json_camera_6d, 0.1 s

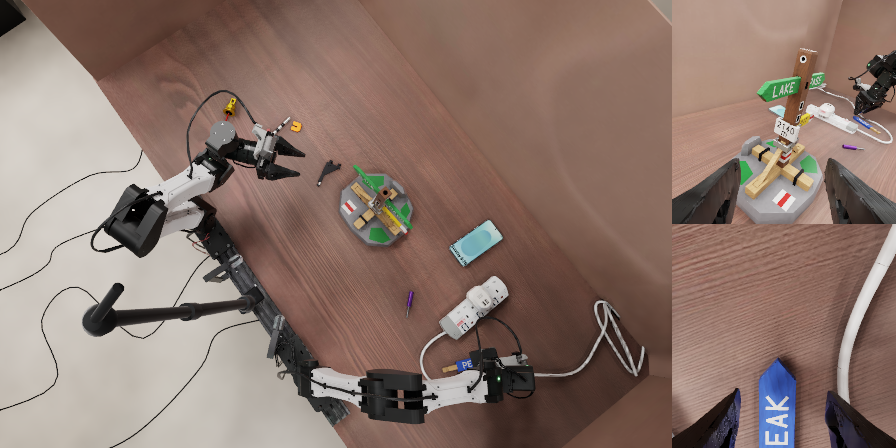R 402 370 1327, 27 7 96, 24 96 -14, 46. L -92 -146 1213, 97 24 -1, -23 92 -30, 49. Camera 1406, 0 -15 -99
{"right": {"position": [0.402, 0.370, 1.327], "rotation": [0.933, -0.264, -0.245, 0.236, 0.962, -0.138], "gripper": 0.046}, "left": {"position": [-0.092, -0.146, 1.213], "rotation": [0.060, -0.298, -0.953, -0.229, 0.925, -0.303], "gripper": 0.049}}

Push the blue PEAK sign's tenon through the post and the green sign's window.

{"right": {"position": [0.396, 0.371, 1.340], "rotation": [0.940, -0.262, -0.219, 0.235, 0.962, -0.138], "gripper": 0.046}, "left": {"position": [-0.092, -0.146, 1.213], "rotation": [0.060, -0.299, -0.952, -0.229, 0.924, -0.305], "gripper": 0.050}}
